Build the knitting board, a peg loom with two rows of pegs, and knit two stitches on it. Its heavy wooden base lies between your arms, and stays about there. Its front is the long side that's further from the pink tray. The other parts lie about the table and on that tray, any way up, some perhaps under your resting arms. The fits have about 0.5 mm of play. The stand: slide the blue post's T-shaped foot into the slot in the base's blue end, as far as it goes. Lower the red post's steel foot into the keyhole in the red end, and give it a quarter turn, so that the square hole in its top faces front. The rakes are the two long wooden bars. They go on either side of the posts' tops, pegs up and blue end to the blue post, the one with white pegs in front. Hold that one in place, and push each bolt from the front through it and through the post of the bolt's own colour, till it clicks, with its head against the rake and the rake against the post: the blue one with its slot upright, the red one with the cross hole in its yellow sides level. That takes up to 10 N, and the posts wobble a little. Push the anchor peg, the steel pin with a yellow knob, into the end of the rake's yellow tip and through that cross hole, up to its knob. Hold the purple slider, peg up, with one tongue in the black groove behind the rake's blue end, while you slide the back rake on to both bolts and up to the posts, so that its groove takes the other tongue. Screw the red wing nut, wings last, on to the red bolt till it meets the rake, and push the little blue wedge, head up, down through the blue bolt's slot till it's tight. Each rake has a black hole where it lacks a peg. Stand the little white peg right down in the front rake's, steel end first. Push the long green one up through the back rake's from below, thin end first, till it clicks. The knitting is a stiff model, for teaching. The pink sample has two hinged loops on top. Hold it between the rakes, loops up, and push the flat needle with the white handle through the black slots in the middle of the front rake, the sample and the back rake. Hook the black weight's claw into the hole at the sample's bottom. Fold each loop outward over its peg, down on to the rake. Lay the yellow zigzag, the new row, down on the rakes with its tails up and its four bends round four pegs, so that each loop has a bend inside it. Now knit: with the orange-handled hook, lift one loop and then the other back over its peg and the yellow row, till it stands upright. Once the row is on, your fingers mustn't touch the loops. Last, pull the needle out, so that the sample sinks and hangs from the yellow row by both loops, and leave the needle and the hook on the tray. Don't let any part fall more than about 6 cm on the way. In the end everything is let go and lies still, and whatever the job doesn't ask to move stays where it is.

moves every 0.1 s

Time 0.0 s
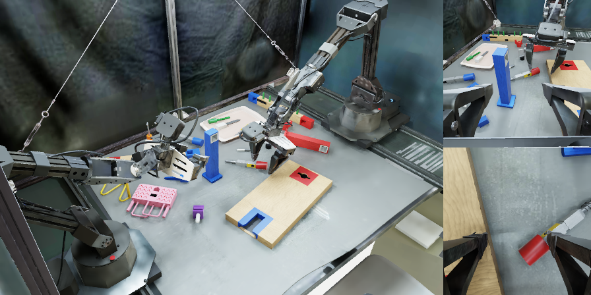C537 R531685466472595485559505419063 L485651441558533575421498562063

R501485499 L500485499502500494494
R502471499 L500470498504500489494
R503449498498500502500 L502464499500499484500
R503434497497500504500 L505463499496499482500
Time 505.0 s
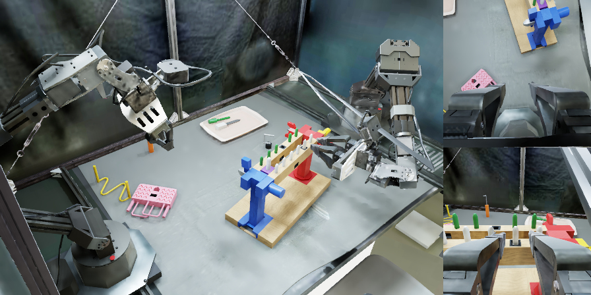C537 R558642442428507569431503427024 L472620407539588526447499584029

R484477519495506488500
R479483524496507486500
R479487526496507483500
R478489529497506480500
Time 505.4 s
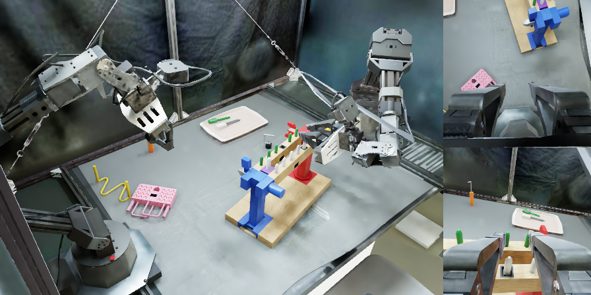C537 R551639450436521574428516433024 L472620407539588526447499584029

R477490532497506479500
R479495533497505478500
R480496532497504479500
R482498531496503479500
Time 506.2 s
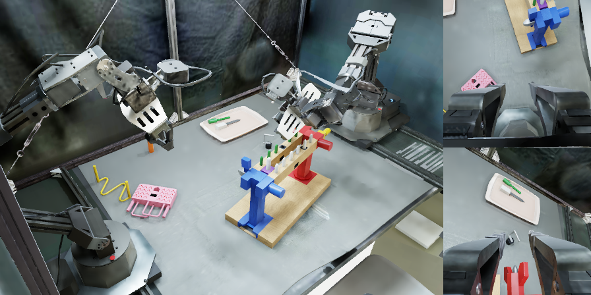C537 R539640471463552577443552437024 L472620407539588526447499584029

R488502529492500479500
R489503529491499480500
R490504529490498481500
R491504527489497482500
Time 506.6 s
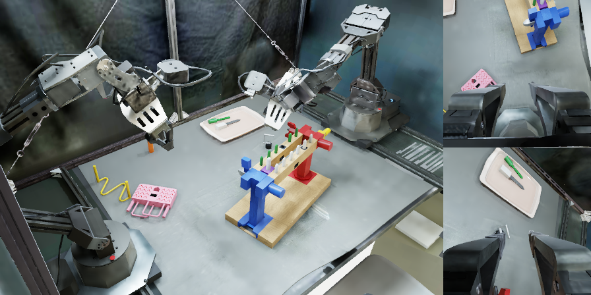C537 R535643482478566571460561431024 L472620407539588526447499584029

R492504527489496482500
R493506526488495483500
R492505525486495484500
R493506524485495485500
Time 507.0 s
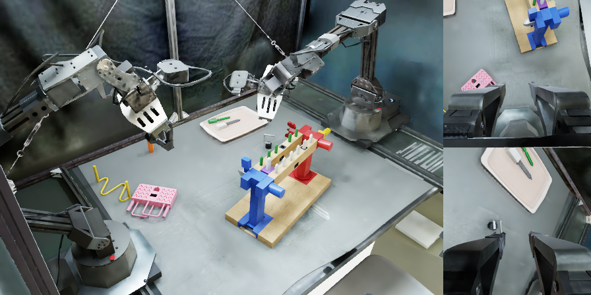C537 R532647491491579561479558422024 L472620407539588526447499584029

R493506524484494485500
R494506522483493487500
R494505523482493489500
R493505521481492491500
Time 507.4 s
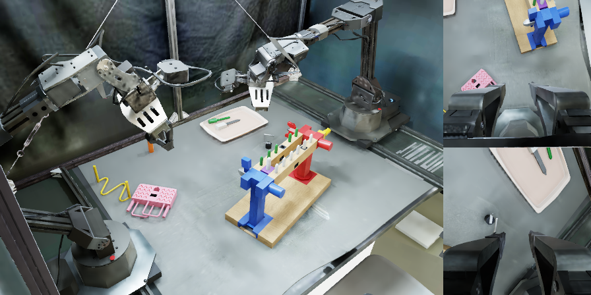C537 R530650500502589545497545411024 L472620407539588526447499584029

R493505521481491492500
R492505520480490495500
R492504519479490497500
R490504519479490499500
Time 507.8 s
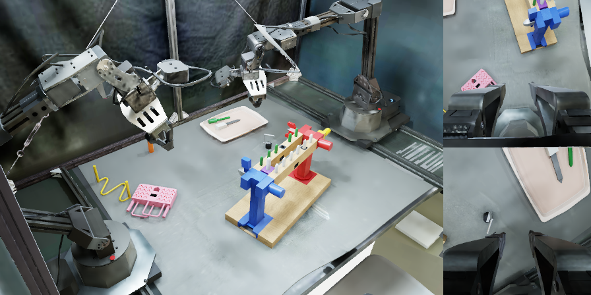C537 R528654508506597525513524404024 L472620407539588526447499584029

R489504519479490501500
R488503520479490504500
R486503521479491507500
R484502522480491510500
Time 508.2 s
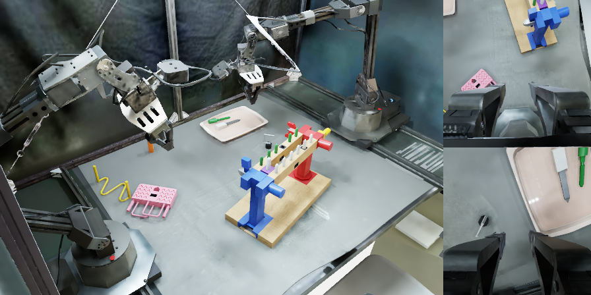C537 R524657517502600502527501404024 L472620407539588526447499584029

R484502523481492512500
R482502526483492515500
R481502528484493518500
R480504531487496520500
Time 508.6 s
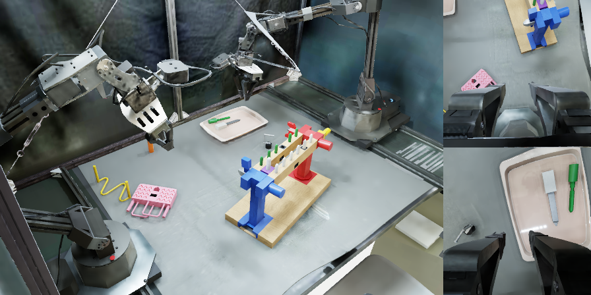C537 R519661527488598483540489409024 L472620407539588526447499584029

R480505533489497521500
R484502524493499516500
R486506524496501514500
R486512525498501515500
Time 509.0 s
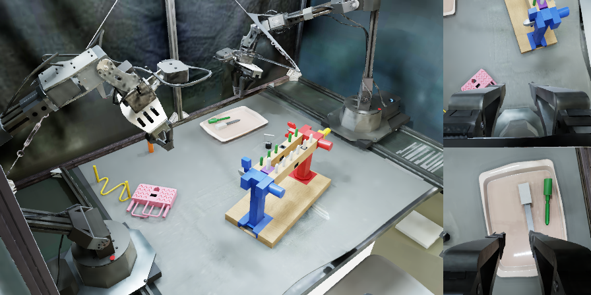C537 R515664537471593476546491412024 L472620407539588526447499584029

R486517529498502516500
R489523528499504512500
R492526521499505508500
R494525513500504505500
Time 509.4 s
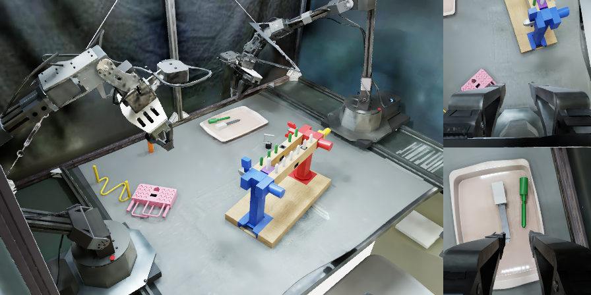C537 R512672546459588477545497411024 L472620407539588526447499584029

R495521509500503504500
R495518505499503503500
R495515503499503502500
R495513502
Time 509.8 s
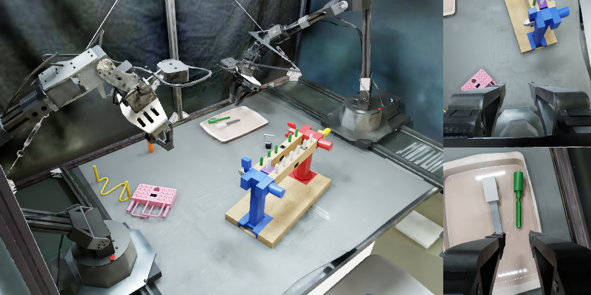C537 R511678548457587478544499410024 L472620407539588526447499584029

R496511501
R496510500
R496508499
R496508499
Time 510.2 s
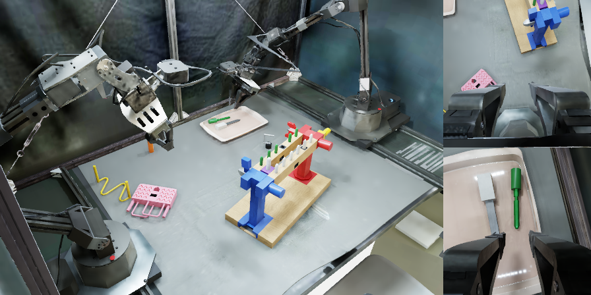C537 R511681548457587478544499410024 L472620407539588526447499584029

R495507498
R496505499
R497502499
R497501498
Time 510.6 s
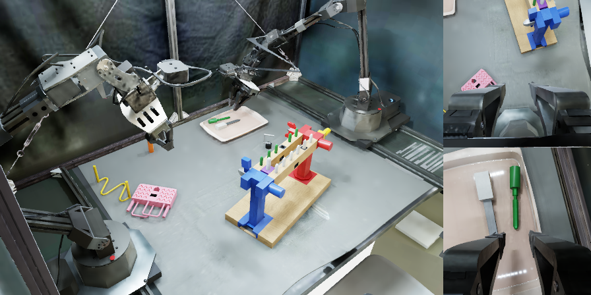C537 R511683548457587478544499410024 L472620407539588526447499584029

R498501498
R498500499
R497500499
R497500499
R497500498
R497500499
R497500499
R497500499
R498501499
R498501499
R497500498
R497500499
R494506497
R492513494500501500500
R491511494
R491509494
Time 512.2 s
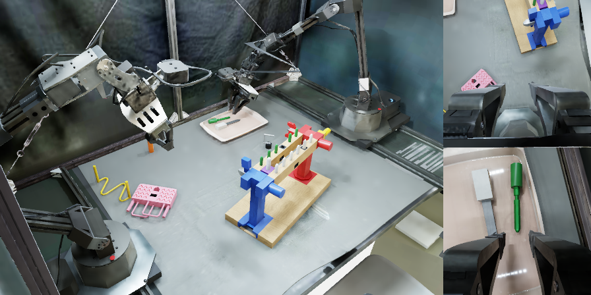C537 R510687547457588479544500410024 L472620407539588526447499584029

R490508495499502502500
R490508497499502502500
R491506497
R491504497
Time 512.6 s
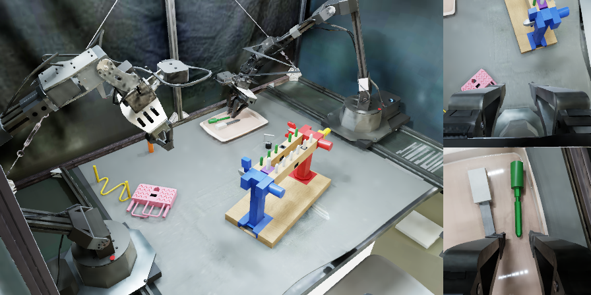C537 R509690546457588479543499410024 L472620407539588526447499584029

R490503498
R489503498
R489504498
R490502498
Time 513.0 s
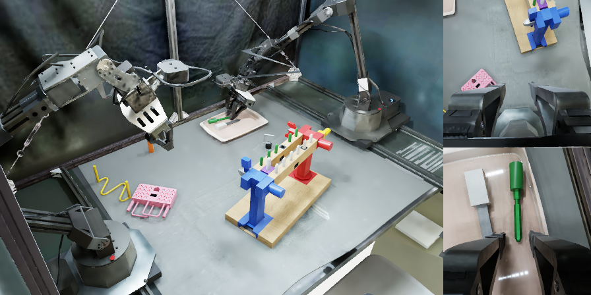C537 R507692546457588479542499409024 L472620407539588526447499584029

R492501498
R494501498
R494501498
R494501498
R495501498
R495501498
R495501497
R495501498
R495500498
R495501498
R495501498
R495501498
R494501498
R493502497
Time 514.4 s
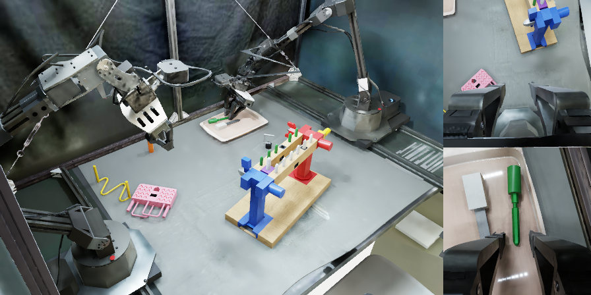C537 R506692546456587479542499409024 L472620407539588526447499584029

R495501497
R496501498
R497502497
R497501497
R497502497
R497501498
R497501498
R497501498
R497501498
R498501498
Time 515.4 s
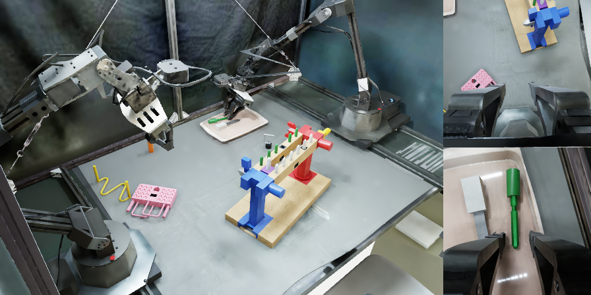C537 R505692546456587479542500409024 L472620407539588526447499584029

R498501498
R498501498
R499502498
R499502497499501500500
R499501497
R500501497
R500501497
R500501497
R500501497
R500501497
R500501497
R500501497
R500501497
R500501497
R500501497
R500501497
R500501497
R500501497
R500501498
R500501498499500500476
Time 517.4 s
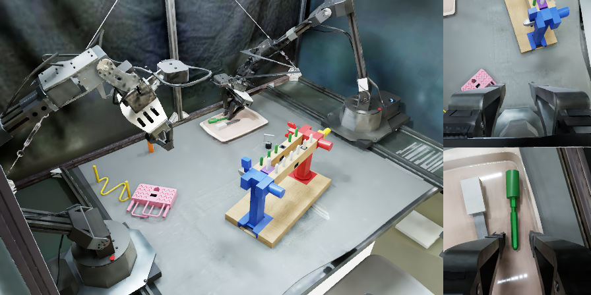C537 R505692545455587479542499409018 L472620407539588526447499584029

R500501498499500500476
R501502499499501500489
R501501500499501500494
R501501501499501500494
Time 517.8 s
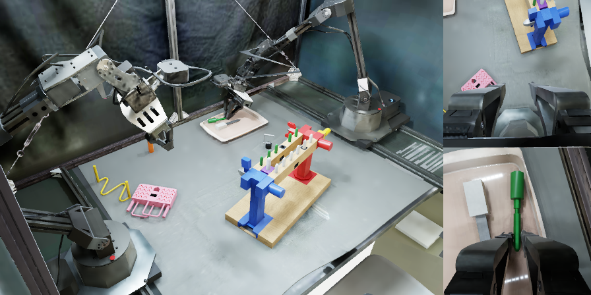C537 R505692545455587479542499409007 L472620407539588526447499584029

R501501500499501500494
hold
R502502501
R502502501
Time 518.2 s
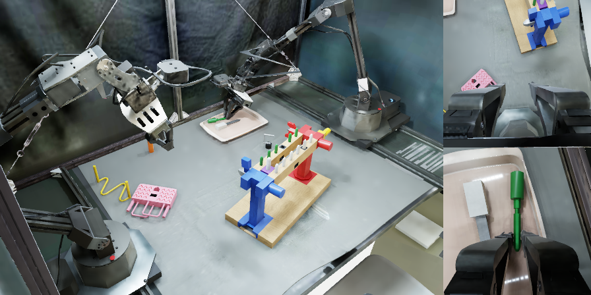C537 R505692545455587478542499409007 L472620407539588526447499584029

R502501501
R502501500
hold
R502501500
R502501501
hold
R502501501
hold
R502501501
R502502499
R502490500501499499494
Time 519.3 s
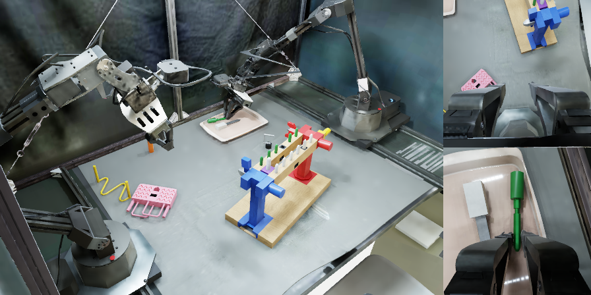C537 R505692545455587478541499409008 L472620407539588526447499584029

R502479502
R498462498501498500494
R489447495501498503494
R479449486502496504494
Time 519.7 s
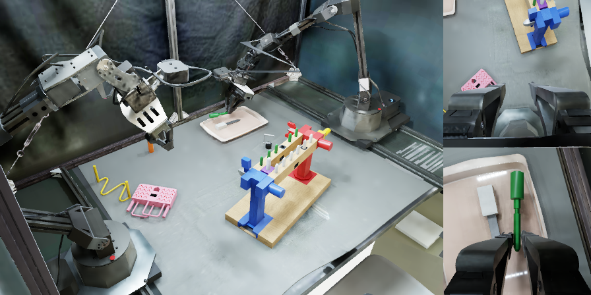C537 R506683543458588477542496409008 L472620407539588526447499584029

R474458477502495504494
R473466471501495503494
R473472467501495503494
R473477467501495503494
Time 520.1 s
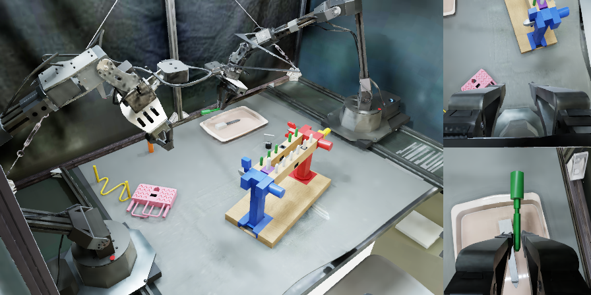C537 R498675533459588475547497412008 L472620407539588526447499584029

R474482466501495503494
R476488463501495503494
R477492463501496503494
R477493462500496502494
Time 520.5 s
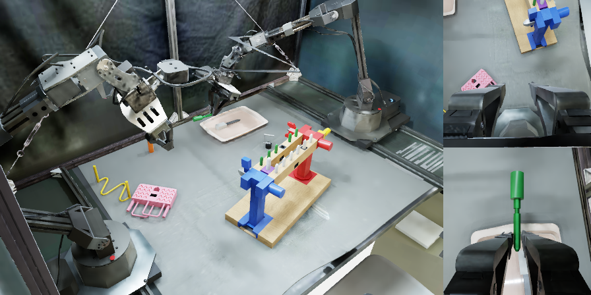C537 R492674521461588474552498415008 L472620407539588526447499584029

R478495462500496503494
R479496461500496503494
R481497460500496503494
R482499460500497503494
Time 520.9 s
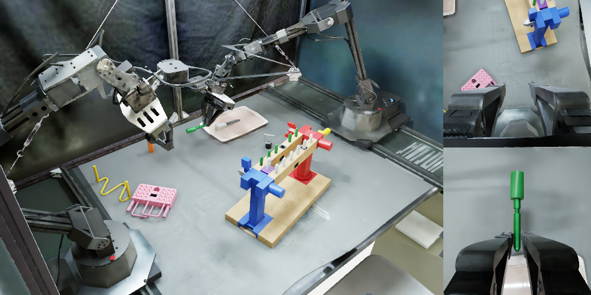C537 R487676507462588472556497417008 L472620407539588526447499584029

R483502461500497503494
R485503464500497503494
R486503469500497504494
R488503475499498504494
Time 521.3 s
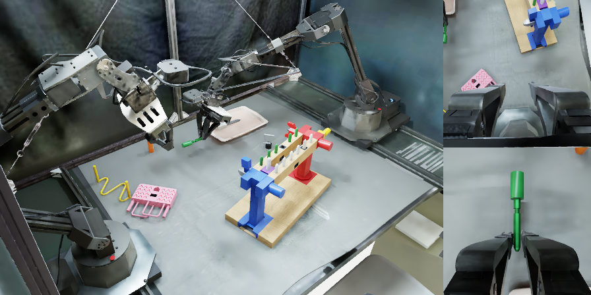C537 R485681496464588470559497420008 L472620407539588526446499584029

R489502480499499504494
R490500483499499504494
R490495489499500504494
R491495492499500503494
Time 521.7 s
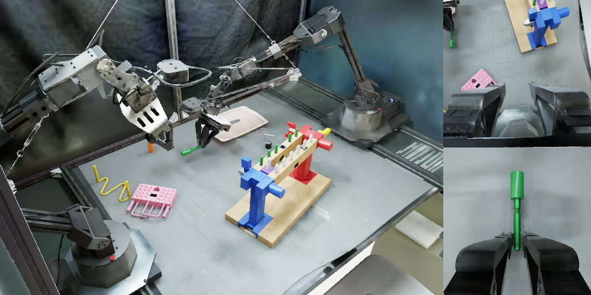C537 R484685491464588470561498420008 L472620407539588526446499584029

R491496494499500503494
R492498494499501503494
R492497494500500504494
R493497494500500504494
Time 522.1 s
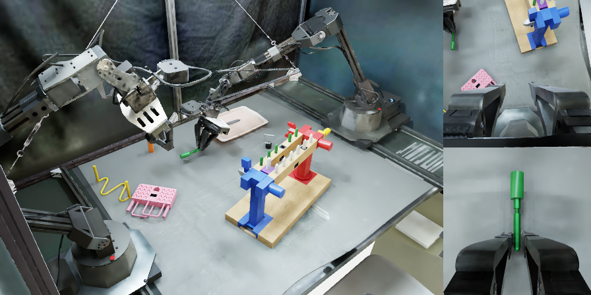C537 R483687490463588470560498420008 L472620407539588526446499584029

R494498494
R495498495
R496497495
R497495497
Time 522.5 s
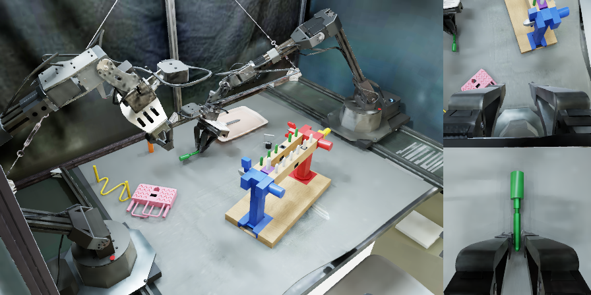C537 R483688489462587470560498420008 L472620407539588526446499584029

R496493498
R497493497
R497493497
R497493498
R497493498
R497493498
R497493497
R497493498
R497494498
R497493499
R497493499
R497497499
R497502499
R497504499
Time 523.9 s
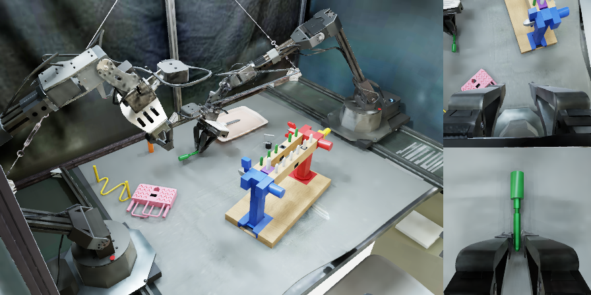C537 R482688489461587470560499420008 L472620407539588526446499584029

R498506499
R498505499
R499506499
R500507499
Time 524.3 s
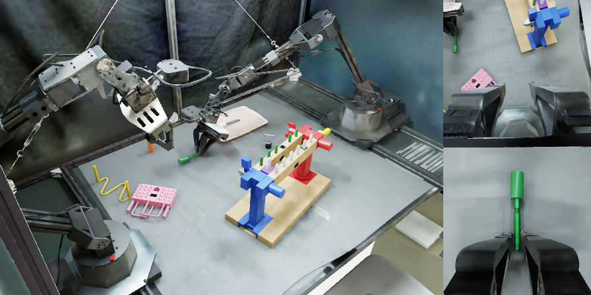C537 R482691489461587470560499420008 L472620407539588526446499584029

R499505499
R499503499
hold
R499498499
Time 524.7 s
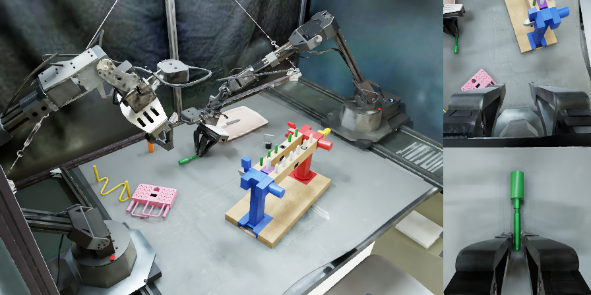C537 R482692489461587470560499420008 L472620407539588526446499584029

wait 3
R499500499500500500522
R499500499500500500522
R499499499500500500515
hold
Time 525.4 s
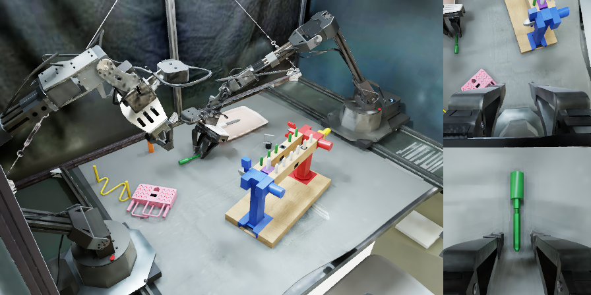C537 R482692489461587470560499420028 L472620407539588526446499584029

hold
hold
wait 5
R503490503
R508482505
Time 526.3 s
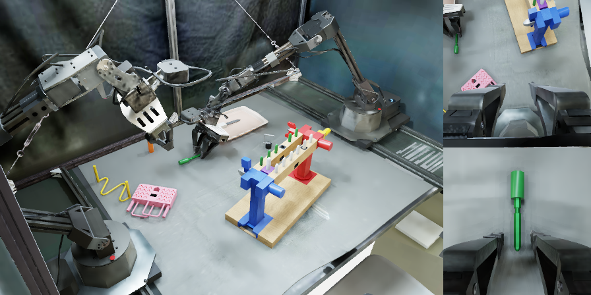C537 R483692489462587470560499420028 L472620407539588526446499584029

R510474508
R510467511
R505474510
R501482509
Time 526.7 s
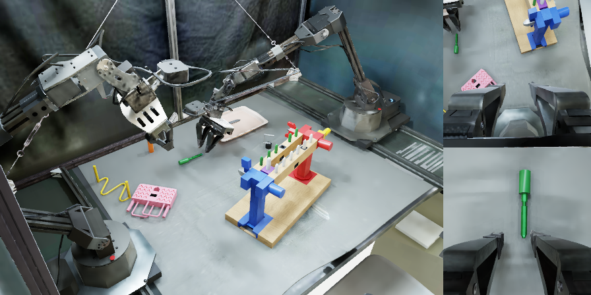C537 R486686490463588469562498421028 L472620407539588526446499584029

R500489508
R499489507
R499490506
R498490507
R498490507
R498490507
R498490506
R498490506
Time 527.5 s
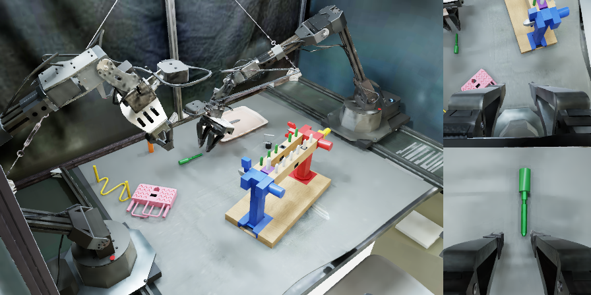C537 R486686490463588469561498421028 L472620407539588526446499584029

R498489507
R498492505
R499495504
R500498502
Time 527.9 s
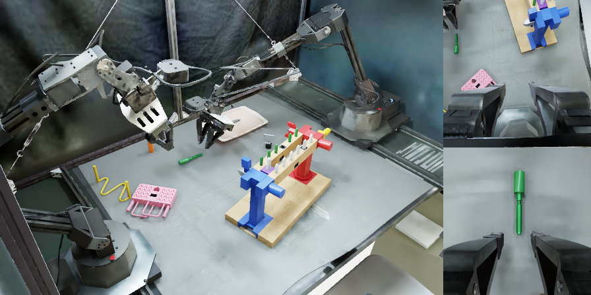C537 R486684491461587469561499420028 L472620407539588526446499584029

R500498500
R500499500
hold
R503485496499499500500
R505471493
R509462489499498500500
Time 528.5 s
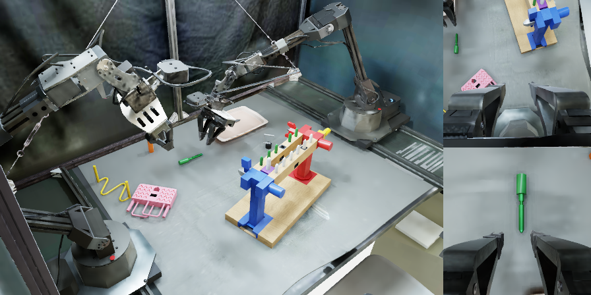C537 R488678491462587469560498420028 L472620407539588526446499584029

R513461485500496500500
R514461482500496501500
R515461480499496501500
R518462481499496500500
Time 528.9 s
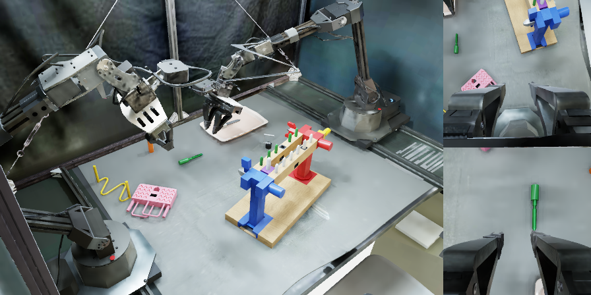C537 R493665487463587467562497422028 L472620407539588526446499584029

R520464483500496500500
R513476488
R516477488
R520476489500498498500
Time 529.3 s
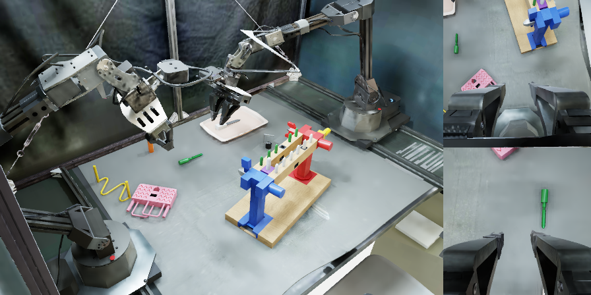C537 R498655483464587466564497423028 L472620407539588526446499584029

R525471487500497498500
R518481489501497499500
R520482490
R525481490501498498500
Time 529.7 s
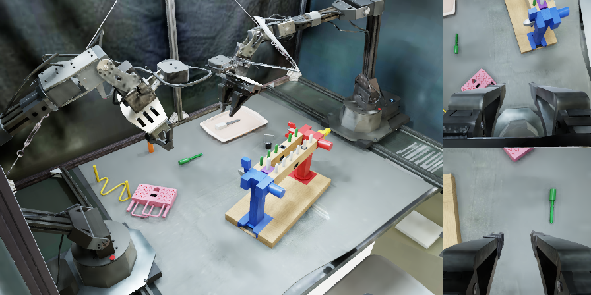C537 R505646481465587466565497424028 L472620407539588526446499584029

R527477490501497498500
R521485491501497498500
R518489494
R517492495
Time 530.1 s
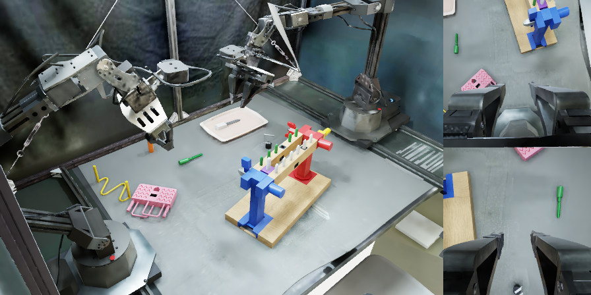C537 R513638479466588466566496425028 L472620407539588526446499584029

R516492495
R514494494
R511496495
R509499495
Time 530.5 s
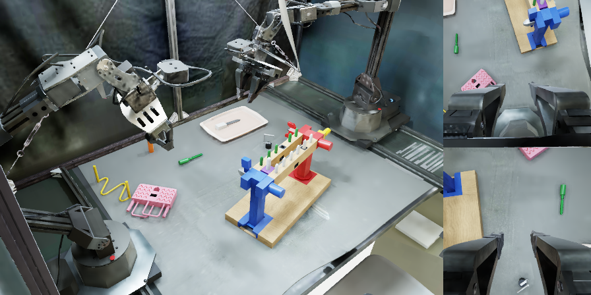C537 R517634478466588466566497425028 L472620407539588526446499584029

R508500496501498498500
R508500495
R507500495
R507500495
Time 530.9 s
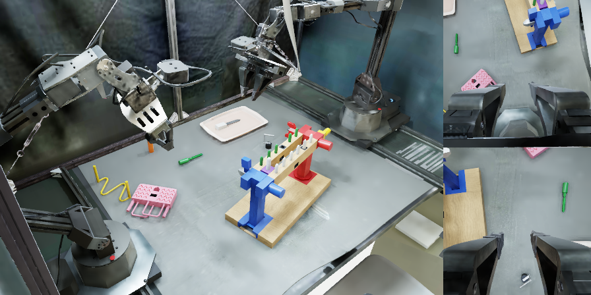C537 R519633478467588466567496426028 L472620407539588526446499584029

R505501495
R503503496
R501506496
R500506496
R500506496
R500505496
R500506496
R500505496
R500506496
R500505496
R500507496
R500506496
R500506496
R500506496
R519493496502499498500 L504488507500500502510
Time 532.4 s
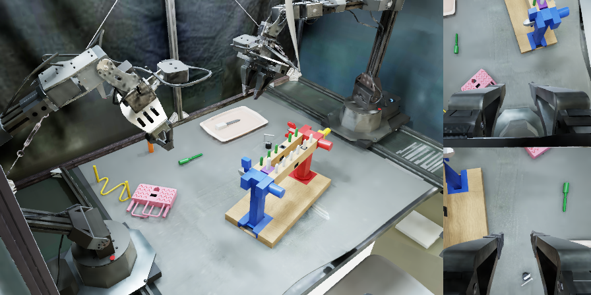C537 R521632478467588466567496426028 L473619407539588526447499585032

R537479497502499498500 L508477513499499504510
R544473499 L513479523498498506506
R541477502 L515487529498498508500
R537482505502499499500 L516491532498498509500
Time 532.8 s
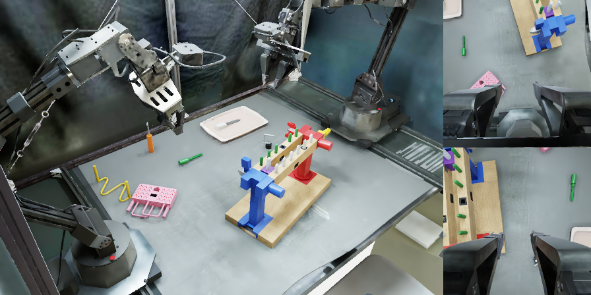C537 R535622478468589467567497426028 L477614415531592524446496584039

R524490503 L511494522499498506500
R524493504 L510499524499498506500
R529492506502501498500 L511503530498498507500
R533490507 L512505535498498508500
